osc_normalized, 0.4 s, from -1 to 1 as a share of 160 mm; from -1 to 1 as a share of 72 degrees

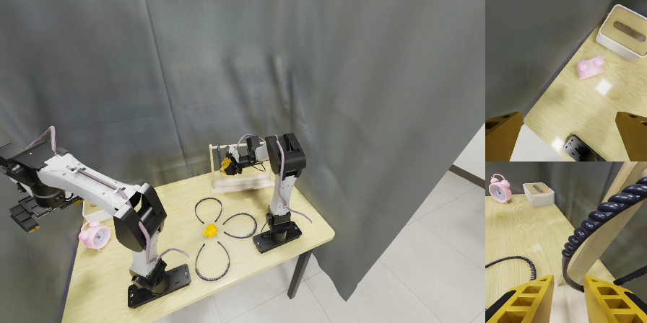R 355 -129 152, 44 83 -35, 90 -43 10, 28. L 169 428 309, 30 35 -89, 62 -78 -9, 94. Camera -389 90 787, 72 -31 -62, -40 -92 0

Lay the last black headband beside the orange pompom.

[0.012, 0.018, 0.008, -0.002, -0.005, -0.001, 0.41, 0.000, 0.000, 0.000, 0.000, 0.000, 0.000, -1.00]
